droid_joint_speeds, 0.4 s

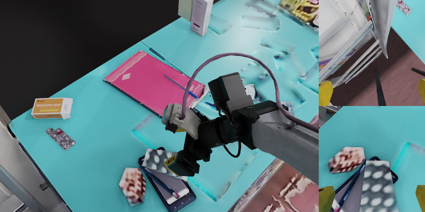R joints 16 111 78 -29 -40 -47, 402 -88 115, 18 71 -68, 96 -27 -3, 90. L joints 12 78 97 -84 6 11, 273 351 307, 43 -1 -90, -1 -100 1, 94. Camera 68 -33 698, 61 -4 -79, -7 -100 0

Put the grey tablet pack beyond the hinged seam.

[0.00, 0.05, -0.01, 0.02, -0.01, 0.00, 0.03, 0.00, 0.00, 0.00, 0.00, 0.00, 0.00, 0.00]
